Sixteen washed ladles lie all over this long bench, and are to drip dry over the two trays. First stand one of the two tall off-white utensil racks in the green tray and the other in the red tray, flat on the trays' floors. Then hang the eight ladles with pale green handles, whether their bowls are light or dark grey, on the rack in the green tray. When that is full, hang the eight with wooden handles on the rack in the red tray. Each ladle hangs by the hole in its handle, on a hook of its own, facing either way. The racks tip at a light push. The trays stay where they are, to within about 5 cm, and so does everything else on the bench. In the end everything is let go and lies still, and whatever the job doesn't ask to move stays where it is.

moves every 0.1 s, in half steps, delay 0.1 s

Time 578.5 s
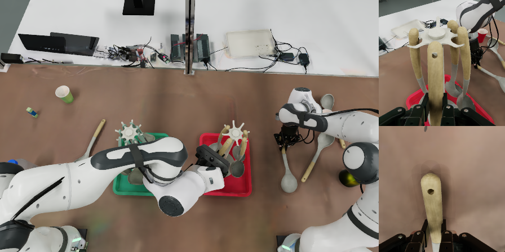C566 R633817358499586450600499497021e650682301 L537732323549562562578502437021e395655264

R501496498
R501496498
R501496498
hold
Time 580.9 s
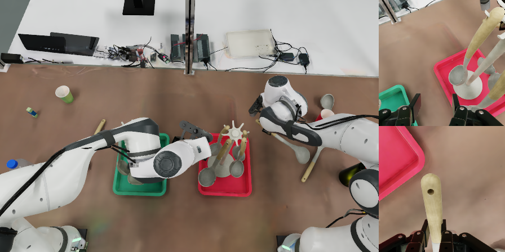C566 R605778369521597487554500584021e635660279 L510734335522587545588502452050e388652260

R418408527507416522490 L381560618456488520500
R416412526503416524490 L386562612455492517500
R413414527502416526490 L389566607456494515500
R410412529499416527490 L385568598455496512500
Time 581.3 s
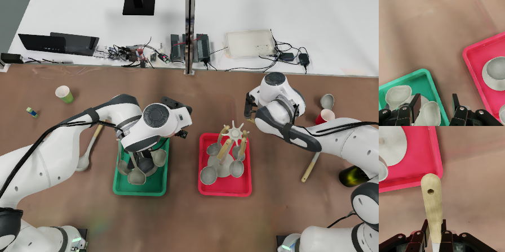C566 R594766371516599498514500599021e631656272 L487742353507596527591504460050e386653267

R409410531498416529490 L379568592458498512500
R407410530496416529490 L373570582460498508500
R409410527491414529490 L370572574462498507500
R410410520487414529490 L367576563464498504500
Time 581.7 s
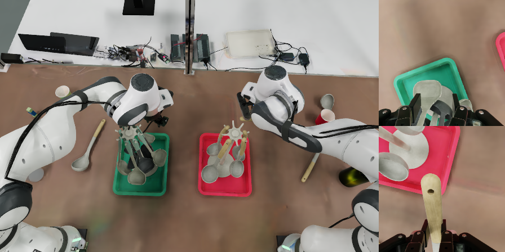C566 R581755374506600502472499596021e630655270 L465753366498600507593505463050e386656277

R408412519482416529490 L365578555467498503500
R407414518479416532490 L363584545470496502500
R406418516474416532490e514552593 L361586540472496501500
R405422513472416531490e506562605 L362590531473496499500
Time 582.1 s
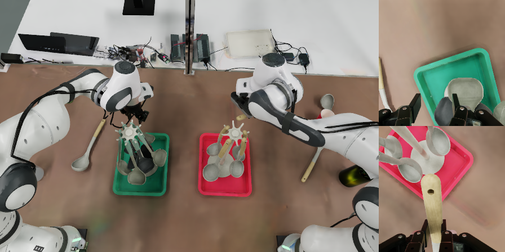C566 R571744374500600497435502576021e631657274 L441765374492599492594505465050e382660285

R405424509472416528490 L360594525475496500500
R410428504472414524490 L357598517476494499500
R416432505474414520490 L356602512478494499500
R426440504475418516490 L354604506478496499500e473536551
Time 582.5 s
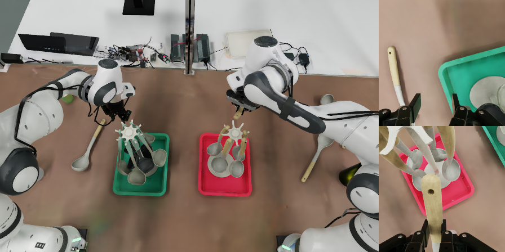C566 R559733371497599484409503542021e629663284 L418779378490597480595504469050e378664293

R431450502476422515490 L354606506478496499500e474540554
R444466500477434513490 L366604506480498499500
R454478498480446512490 L377602505480498499500
R469494499483462511490 L408588508486498497500
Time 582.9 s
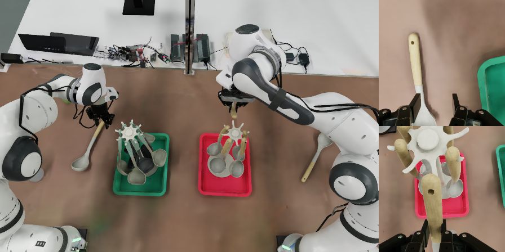C566 R550725368503597476400504504021e621671293 L395794378488594469596503472050e374669300

R481504501485476510490 L430574513490500497500
R490508506489486508490 L459554517495502497500
R496508507492490507490 L478540520
R497504510494494508490 L490526519500506496500
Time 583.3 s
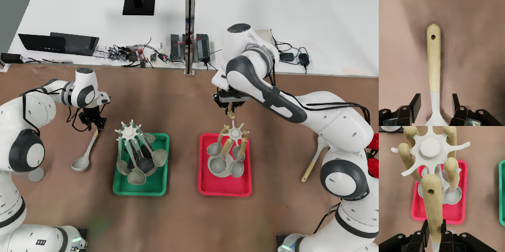C566 R547725366505596472400503493021e617675296 L384804377488592462597502475050e372674306

R497502510494494508490 L492518519502506496500
R497502510494496506490 L492514519502506496500
R497502510494496506490 L493510517502504496500
R497502510494498506490 L492510516502504496500
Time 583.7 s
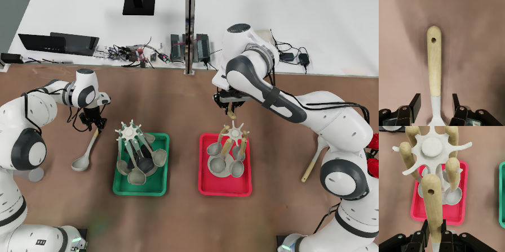C566 R547725366505596472400502491021e617675297 L384806378488592461597501474050e372676307

R496500507495498504490 L493510514502504496500
R495498504 L493510514
R496496503 L493510512
R497496501 L494508511
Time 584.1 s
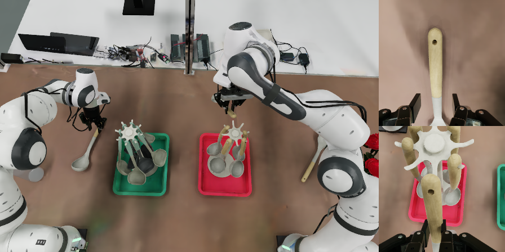C566 R547726367503595469401499490021e616677298 L383806379489592462596501473050e371676308

L498506508
L503502504
L505500503
R504502500 L504498500
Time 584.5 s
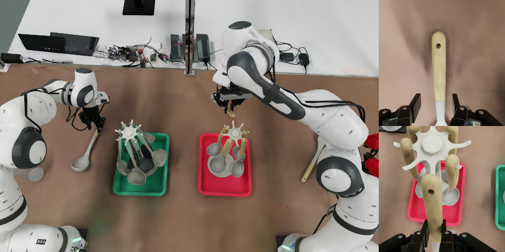C566 R546725367502595469401499489021e616678299 L382807380489592462596500473050e371677308

hold
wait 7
R504504493 L501516498
R502506488 L502532501
R503508486 L500542500
